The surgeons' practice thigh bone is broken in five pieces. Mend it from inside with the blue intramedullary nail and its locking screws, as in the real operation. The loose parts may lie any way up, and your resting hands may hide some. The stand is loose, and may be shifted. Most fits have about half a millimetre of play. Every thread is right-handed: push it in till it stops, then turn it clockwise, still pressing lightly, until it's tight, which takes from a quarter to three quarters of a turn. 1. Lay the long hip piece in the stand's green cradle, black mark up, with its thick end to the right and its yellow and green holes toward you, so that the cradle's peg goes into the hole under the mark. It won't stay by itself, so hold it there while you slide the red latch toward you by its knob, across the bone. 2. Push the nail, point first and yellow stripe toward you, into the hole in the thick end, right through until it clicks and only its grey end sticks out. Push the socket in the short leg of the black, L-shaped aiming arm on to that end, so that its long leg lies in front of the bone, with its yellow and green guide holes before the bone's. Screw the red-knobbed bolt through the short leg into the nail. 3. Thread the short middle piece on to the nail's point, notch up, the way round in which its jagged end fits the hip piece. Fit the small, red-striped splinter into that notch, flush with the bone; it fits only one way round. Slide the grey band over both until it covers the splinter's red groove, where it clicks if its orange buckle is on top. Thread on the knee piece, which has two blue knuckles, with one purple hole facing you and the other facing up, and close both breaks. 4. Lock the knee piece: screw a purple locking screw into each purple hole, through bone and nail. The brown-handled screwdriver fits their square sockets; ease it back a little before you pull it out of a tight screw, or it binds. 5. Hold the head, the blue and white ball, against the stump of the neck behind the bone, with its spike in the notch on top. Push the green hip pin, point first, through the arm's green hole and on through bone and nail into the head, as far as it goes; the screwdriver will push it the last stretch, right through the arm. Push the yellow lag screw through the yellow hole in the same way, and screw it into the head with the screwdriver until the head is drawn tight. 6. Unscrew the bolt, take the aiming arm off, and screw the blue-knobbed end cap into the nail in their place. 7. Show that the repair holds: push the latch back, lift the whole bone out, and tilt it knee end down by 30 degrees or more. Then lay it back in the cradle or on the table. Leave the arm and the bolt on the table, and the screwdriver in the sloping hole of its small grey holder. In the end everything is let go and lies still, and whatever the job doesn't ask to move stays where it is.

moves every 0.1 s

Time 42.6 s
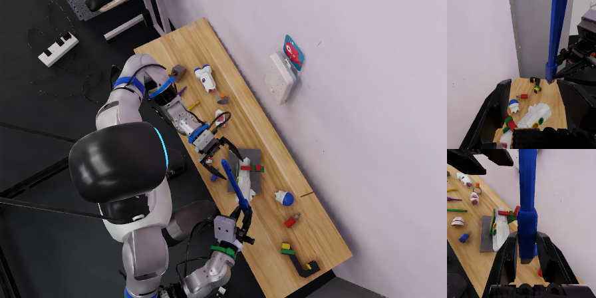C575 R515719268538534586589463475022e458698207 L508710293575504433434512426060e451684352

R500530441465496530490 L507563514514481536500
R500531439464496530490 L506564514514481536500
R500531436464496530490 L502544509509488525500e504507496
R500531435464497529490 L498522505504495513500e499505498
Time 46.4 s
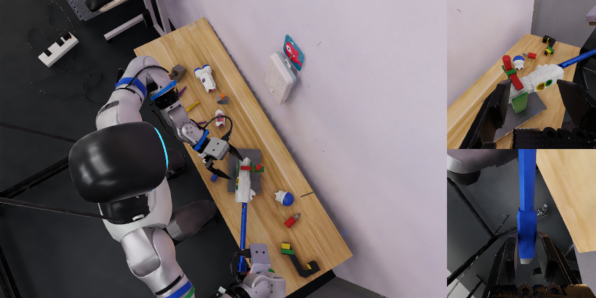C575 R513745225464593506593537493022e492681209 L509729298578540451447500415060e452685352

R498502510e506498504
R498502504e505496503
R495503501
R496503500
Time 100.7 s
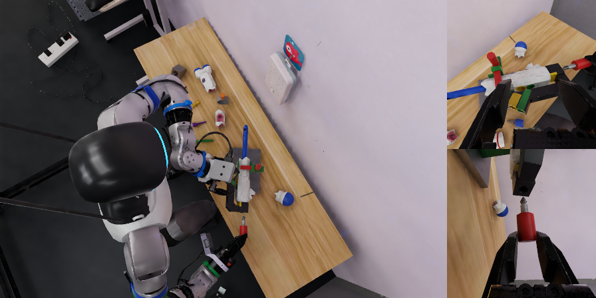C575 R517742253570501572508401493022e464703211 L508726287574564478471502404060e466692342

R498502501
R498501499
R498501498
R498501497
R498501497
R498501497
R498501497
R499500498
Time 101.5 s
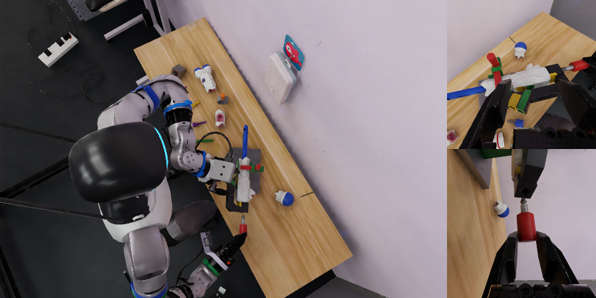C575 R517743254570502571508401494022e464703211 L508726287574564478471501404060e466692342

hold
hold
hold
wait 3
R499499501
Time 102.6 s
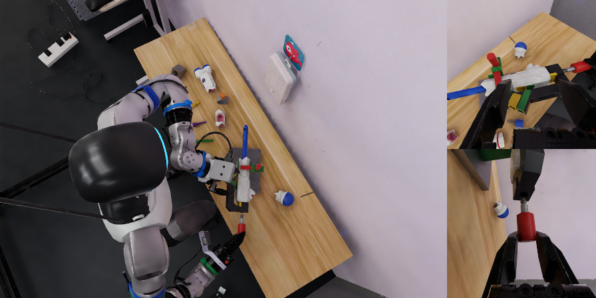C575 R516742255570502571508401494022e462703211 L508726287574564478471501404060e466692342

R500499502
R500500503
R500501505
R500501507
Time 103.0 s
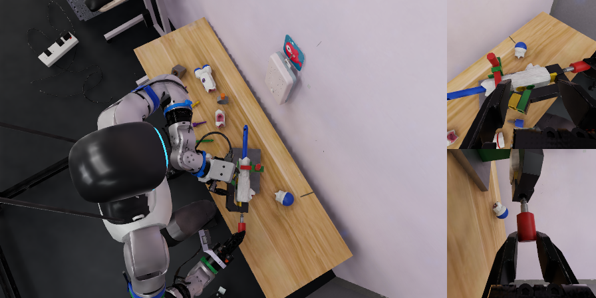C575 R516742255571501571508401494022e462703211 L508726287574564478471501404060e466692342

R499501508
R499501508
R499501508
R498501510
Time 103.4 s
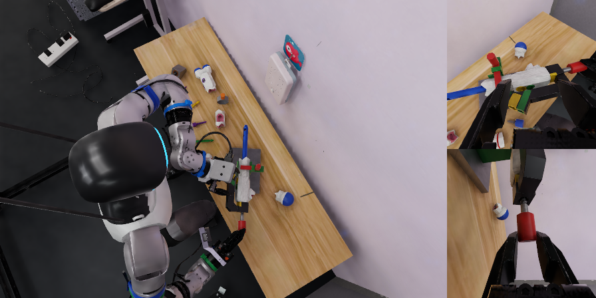C575 R516742257571502570508401494022e461703212 L508726287574564478471501404060e466692342

R498500512
R499500510
R499500506
R499500504
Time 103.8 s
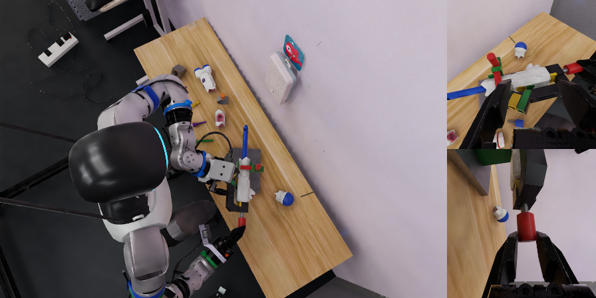C575 R516742259571502570508401494022e461704212 L508726287574564478471501404060e466692342

R498500504
R498500504
R498500503
R498501502
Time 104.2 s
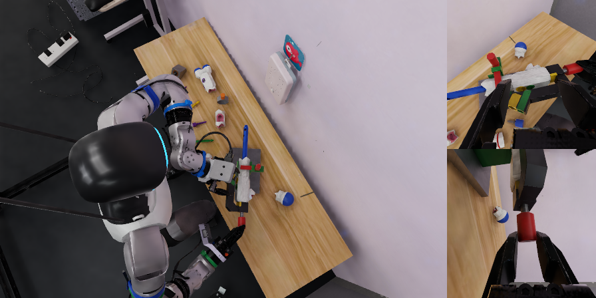C575 R516742259571502570508401494022e461704212 L508726287574564478471501404060e466692342

R499501502
hold
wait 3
R500499502
R499499504501499500490
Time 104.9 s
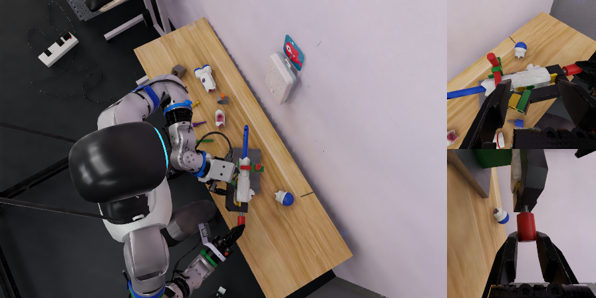C575 R516742260571502571509401494022e461704212 L508726287574564478471501404060e466692342

R498499506
R498499507
R498499505
R499499504
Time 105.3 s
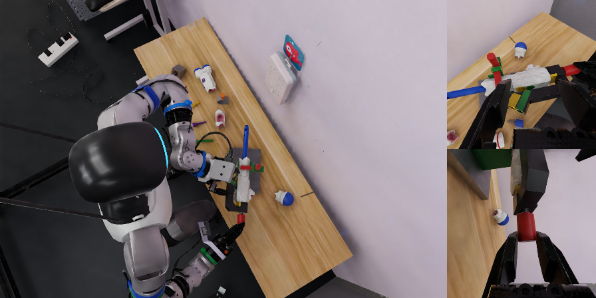C575 R516742261571501571508401494022e461704212 L508726287574564478471501404060e466692342

R499499503501499516490
R499500503502499532490
R498499504505499543490
R499498504506500545490
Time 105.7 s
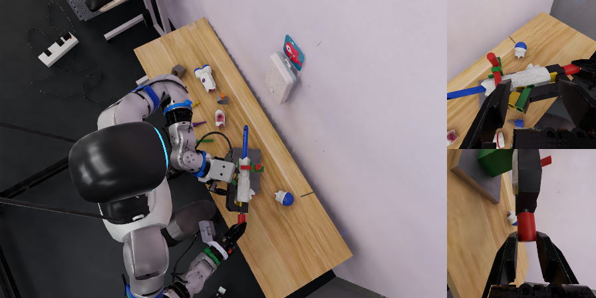C575 R516743261566526571542409494022e461699208 L508726287574564478471501404060e466692342

R497499505506500546490
R497497505505500545490
R497496505505500545490
R497495505505501545490
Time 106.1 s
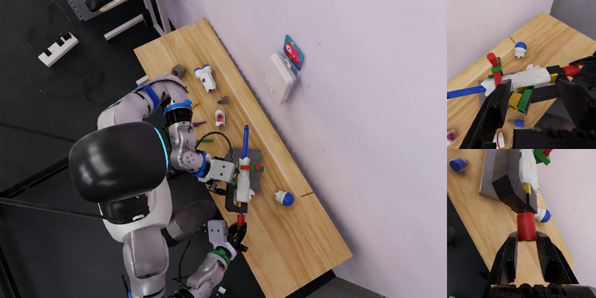C575 R515744261544554571583444491022e465694204 L508726287574564478471501404060e466692342

R497495505506501546490
R497495504506501546490
R498494504506501546490
R498494503506501546490
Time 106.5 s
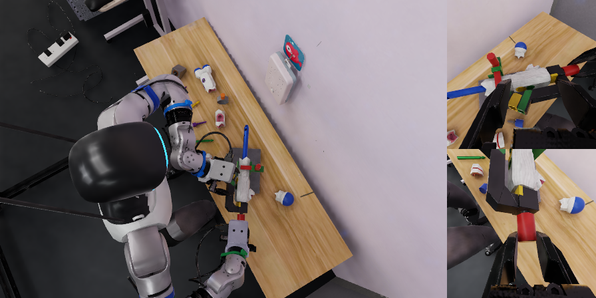C575 R514745261511568573599496489022e475692205 L508726287574564478471501404060e466692342

R498493503506501546490
R497494503505501546490
R496494502505502547490
R496493502505502547490
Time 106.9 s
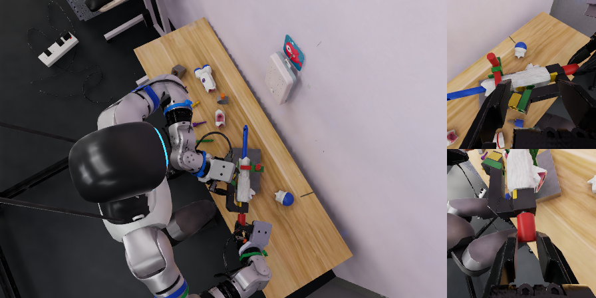C575 R513744262476562575587548488022e486694211 L508726287574564478471501404060e466692342

R498494502505502531490
R500495501503502515490
R501494502503501504490
R503493503
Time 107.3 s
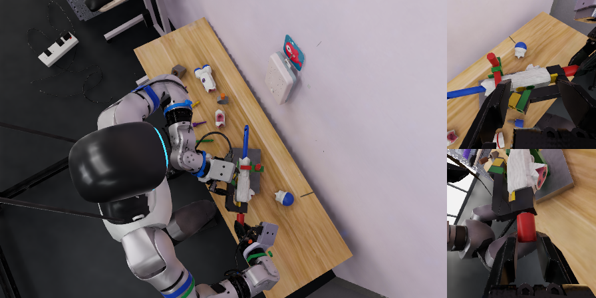C575 R511744262465555576575565488022e491695215 L508726287574564478471501404060e466692342

R503493503
R504493503503500500490
R504494503503500499490
R503495503
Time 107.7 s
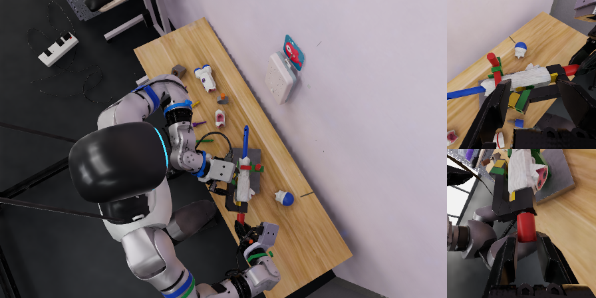C575 R512743262465553577575566489022e491695216 L508726287574564478471501404060e466692342

R503497502
R503497502
R502498501
R502498501
R501498502
R501499501
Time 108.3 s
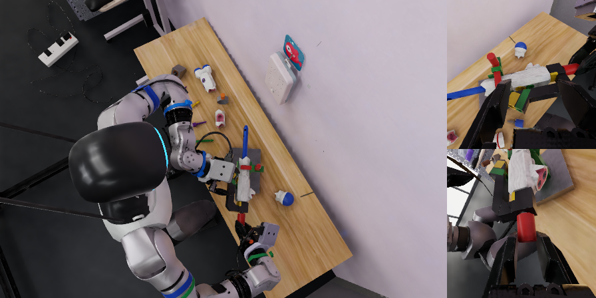C575 R512743262465553577575565489022e491695216 L508726287574564478471501404060e466692342

hold
hold
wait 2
R500499501501500500523
R500499501501500500523
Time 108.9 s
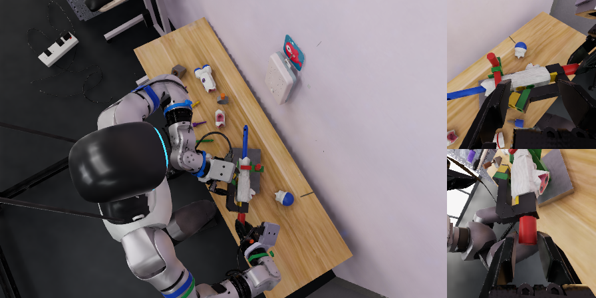C575 R513742263466551579576564491033e491695216 L508726287574564478471501404060e466692342

R499502499499500501518
R498506494496501502500
R498506494496501502500
R498505495497500501500
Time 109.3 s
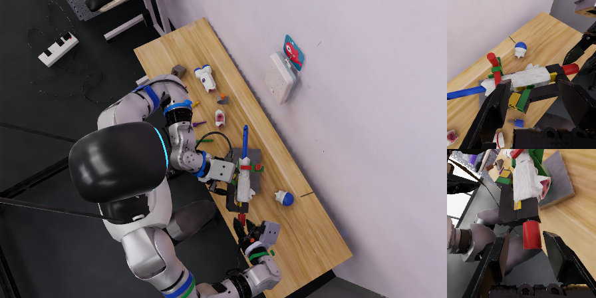C575 R513741263466551579575565491044e490695215 L508726287574564478471501404060e466692342

R498504496
R500504499498501480500
R501505502499503459500
R503499507502501444500
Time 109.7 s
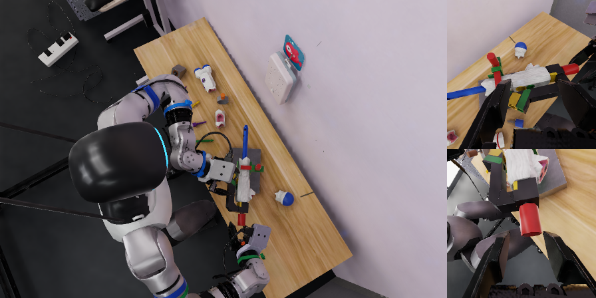C575 R510746261482562576589544485044e483694210 L508726287574564478471501404060e466692342

R511489515504499437500
R513487514504497437500
R511487512503496437500
R508488510502495437500
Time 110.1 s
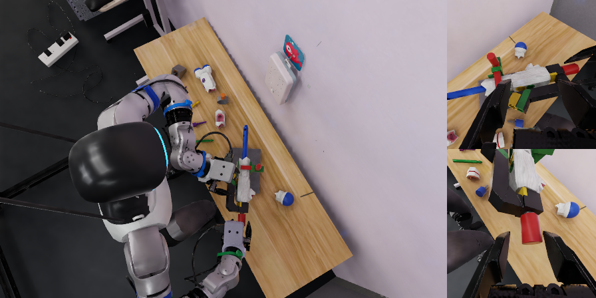C575 R514745263527559576595473487044e470695205 L508726287574564478471501404060e466692342

R503491508500495439500
R500494505499494441500
R496497504498494442500
R493499503496493443500
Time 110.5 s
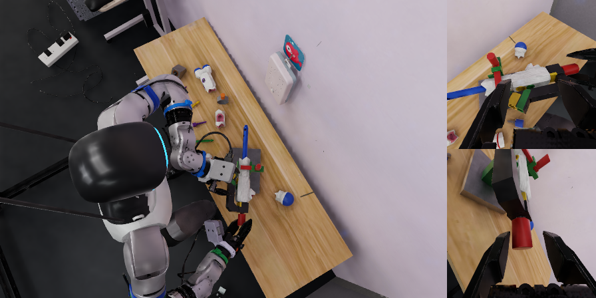C575 R517742264558527576552415490044e463700209 L508726287574564478471501404060e466692342

R492501502495493443500
R491502502493492444500
R490503501492493445500
R490503501494494465500
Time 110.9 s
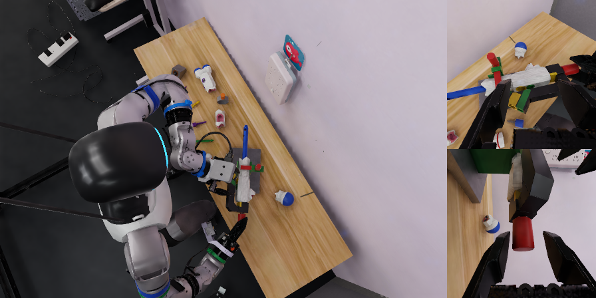C575 R518740264560491580488401498044e466707216 L508726287574564478471501404060e466692342

R489505501496496485500
R491504500498498498500
R494502501
R494502502
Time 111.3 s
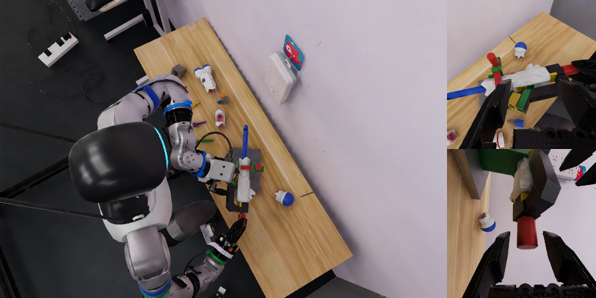C575 R516741264558489581480402501044e467708218 L508726287574564478471501404060e466692342

R495502502
R496501502
R497501502
R498501501
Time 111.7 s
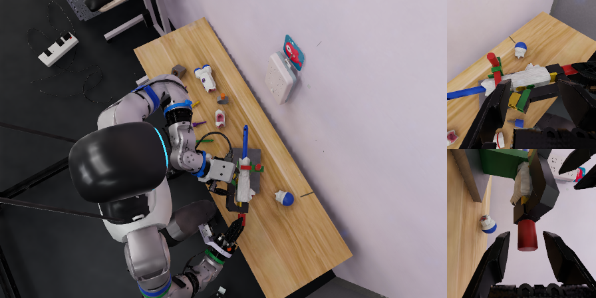C575 R515742264557489581481402501044e466708218 L508726287574564478471501404060e466692342

hold
hold
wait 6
R500500500500500500460
R500500500500500500460
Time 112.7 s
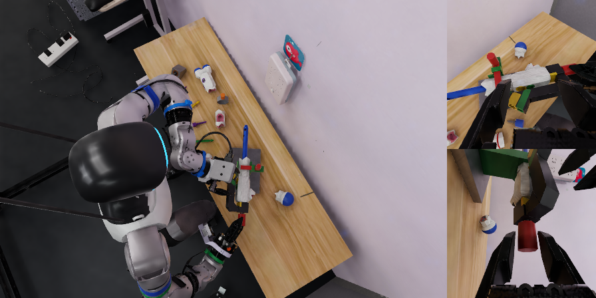C575 R515742264557489581481402500026e466708218 L508726287574564478471501404060e466692342

R500500500500500500471
R500500500500500500479
R500500500500500500479
R500500500500500500479
R499500501502500517490
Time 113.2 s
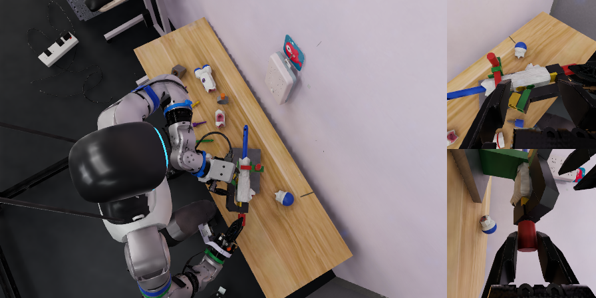C575 R515742264557490581482402501023e466708217 L508726287574564478471501404060e466692342

R498500502504499533490
R499499504506500545490
R499498505507500548490
R499497505507501548490
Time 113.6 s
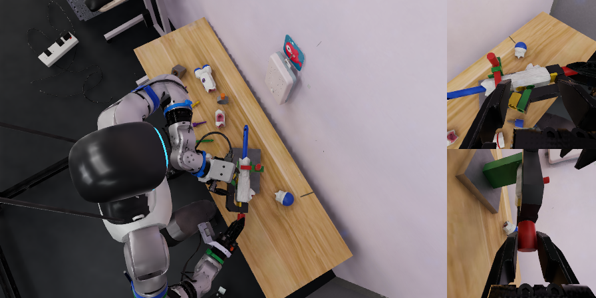C575 R515743265557515581531405496023e464703211 L508726287574564478471501404060e466692342

R498498504506500548490
R498497504507501548490
R498496503506501548490
R497496503506501548490
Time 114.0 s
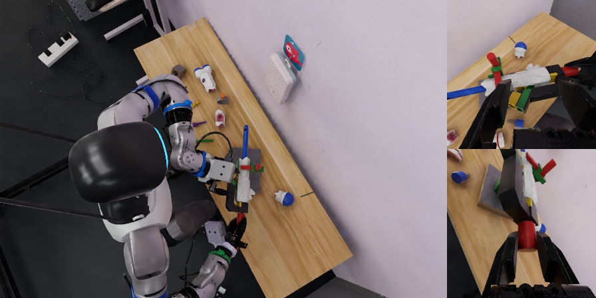C575 R514744265542540581577437491023e466698207 L508726287574564478471501404060e466692342

R498496503506500548490
R499495503507501549490
R498495503508501549490
R498494502507502549490
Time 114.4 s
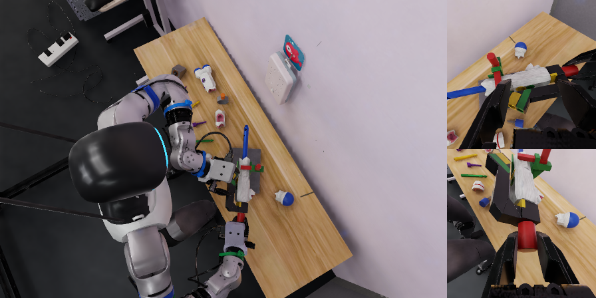C575 R514744265515553584599491488023e474695206 L508726287574564478471501404060e466692342

R498494502507502549490
R498494502507502549490
R498494501506502549490
R499494501506502550490
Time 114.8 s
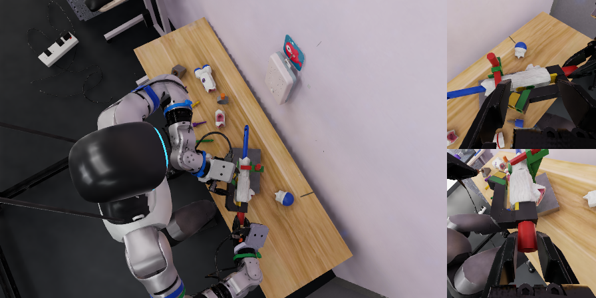C575 R512743266487549586587547487023e483696210 L508726287574564478471501404060e466692342

R500493501507502550490
R500493502506502533490
R501493501504502515490
R502494502503501503490
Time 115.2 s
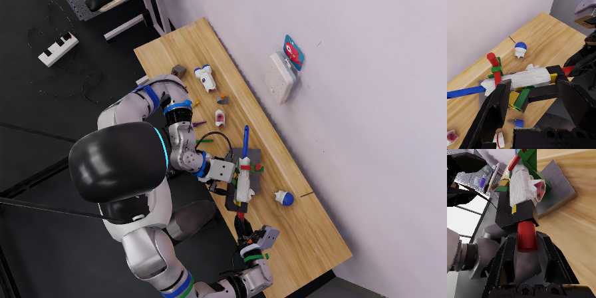C575 R512743266473538588566575488023e489697216 L508726287574564478471501404060e466692342

R502494502
R502494502
R503494502
R503494502
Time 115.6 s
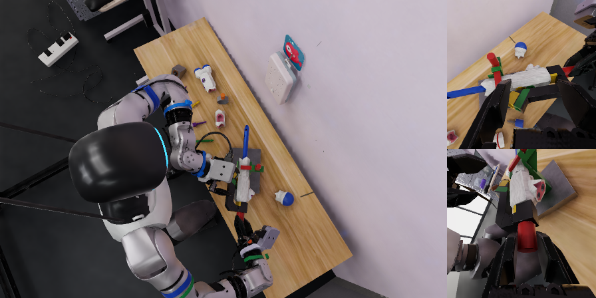C575 R512743266473538589565575488023e489697216 L508726287574564478471501404060e466692342

R502495502
R502496502
R502497502
R502497502
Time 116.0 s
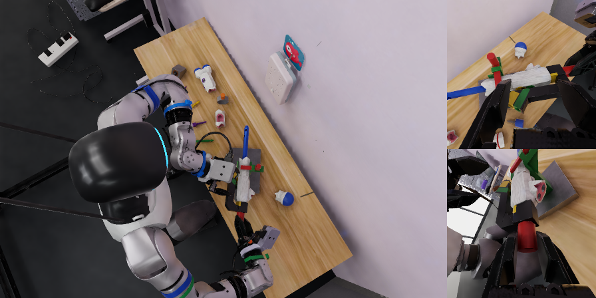C575 R512742266473537589564576489023e490697216 L508726287574564478471501404060e466692342

R502498501
R502498501
R501499501
R501499501
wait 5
R500500501500500500523
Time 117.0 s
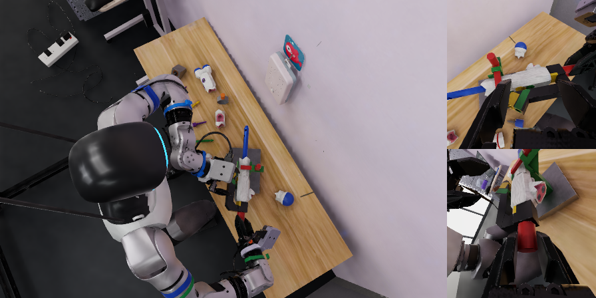C575 R512742266473536589565575489024e490697216 L508726287574564478470501404060e466692342

R500500501500500500523
R500501500499500500518
R499505496497501501500
R500505495497501501500
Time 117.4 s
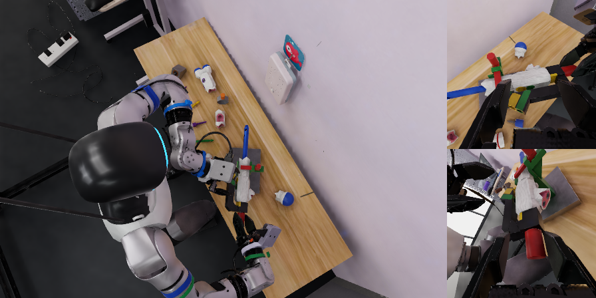C575 R512741267473535590565575491044e490697216 L508726287574564478470501404060e466692342

R499504496
R500503496
R499504497497501481500
R499504498497502461500
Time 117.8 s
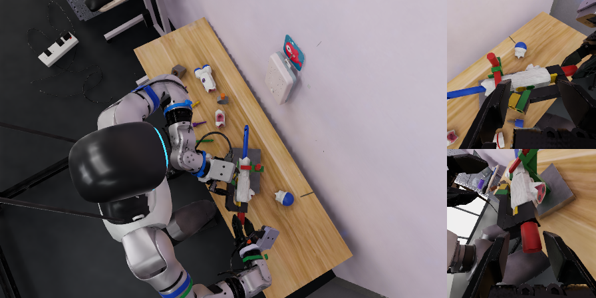C575 R511743265478541588572568486044e487697214 L508726287574564478470501404060e466692342

R500498502499501446500
R506491507501499441500
R508490507502498440500
R507491505501497441500
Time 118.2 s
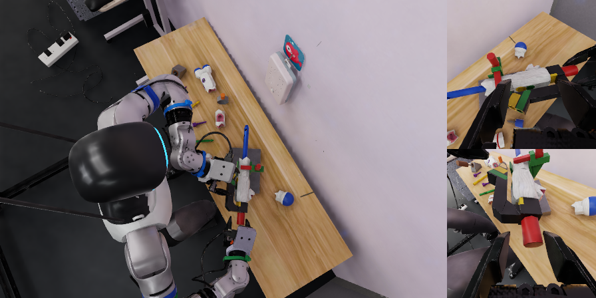C575 R512744264509548587598509484044e474696207 L508726287574564478470501404060e466692342

R504493504501496441500
R501494504500494442500
R499497502499493443500
R496499500497491445500
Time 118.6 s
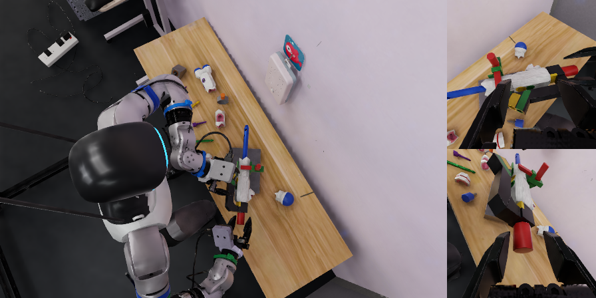C575 R515742265536533587581443488044e468701209 L508726287574564478470501404060e466692342

R493501499496490446500
R493502500495490447500
R492503500494489447500
R494502499493489447500
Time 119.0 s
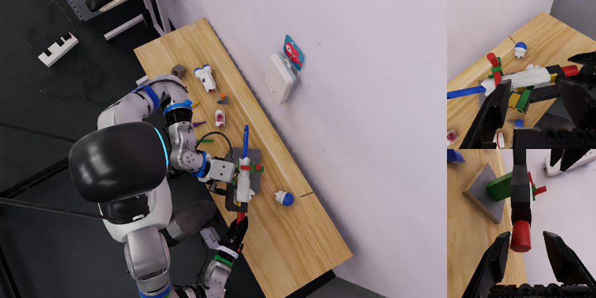C575 R516741265542511590528404498044e468704213 L508726287574564478470501404060e466692342

R494502500495492466500
R492505501496495485500
R494503502500498498500
R495502502
